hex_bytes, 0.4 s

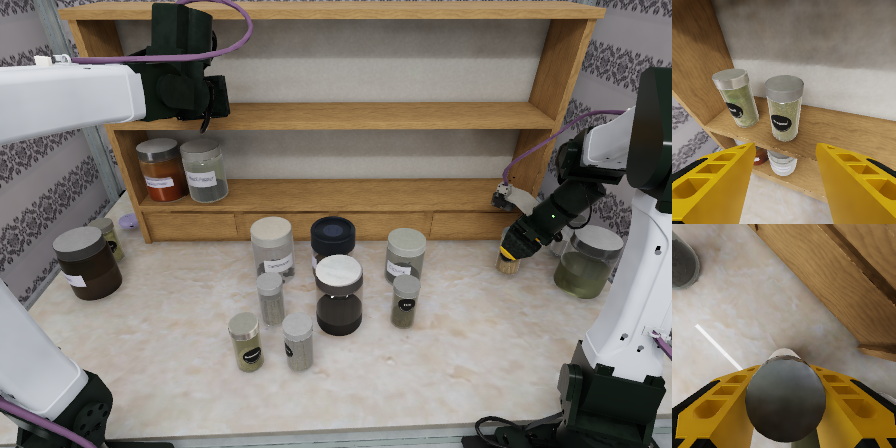R 349 470 607, -33 90 29, 68 2 74, 43. L -245 195 664, -30 29 91, 95 2 31, 59. Camera 530, 0 57 82, 100 0 0

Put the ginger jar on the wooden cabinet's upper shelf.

8038037FB7F47F57FA47B8008008008008008005BA
